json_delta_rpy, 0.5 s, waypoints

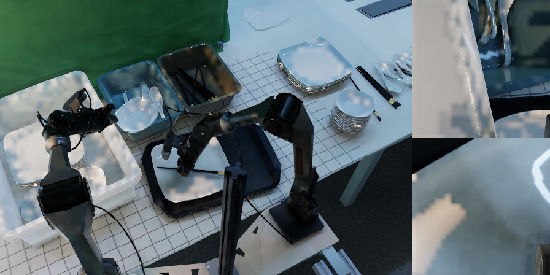R 275 -32 44, 19 32 -93, 83 -56 -2, 18. L 423 121 206, 40 -65 -65, -15 -74 66, 2. Camera -410 213 1142, 55 -27 -79, -44 -90 0

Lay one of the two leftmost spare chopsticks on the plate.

{"right": {"position": {"x": 6.8, "y": -11.1, "z": 63.9}, "rotation": {"roll": 6.2, "pitch": 7.1, "yaw": -11.1}, "grip": 0.30}, "left": {"position": {"x": 0.0, "y": 0.1, "z": 0.0}, "grip": 0.00}}
